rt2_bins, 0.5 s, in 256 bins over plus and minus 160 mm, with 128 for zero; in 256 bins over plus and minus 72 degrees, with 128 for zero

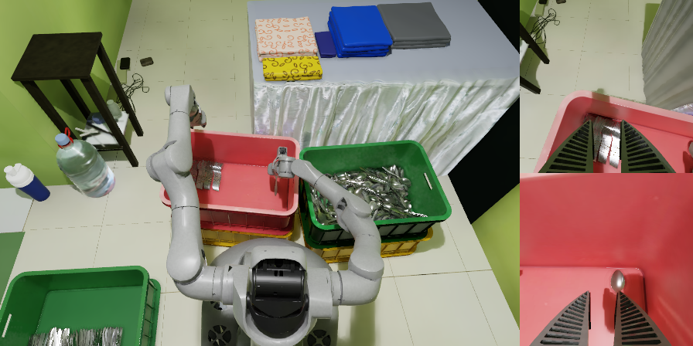R 685 -12 137, 51 11 -85, 0 -99 -13, 37. L 749 346 382, 44 7 -89, 16 -99 1, 39. Camera -197 41 1481, 54 1 -84, 3 -100 1

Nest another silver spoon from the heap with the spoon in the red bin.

0 143 94 234 141 120 118 174 128 128 128 128 128 128 173
